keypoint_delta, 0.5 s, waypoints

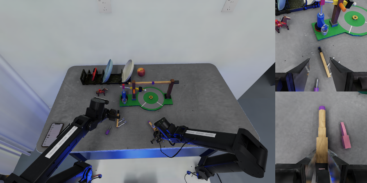R 133 811 329, -27 87 41, 84 0 54, 20. L -153 667 400, 20 71 67, 96 -1 -27, 37. Camera 832, 1 78 63, 100 -1 0

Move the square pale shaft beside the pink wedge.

R497502501516498514483498492 L500500500505500499496500502
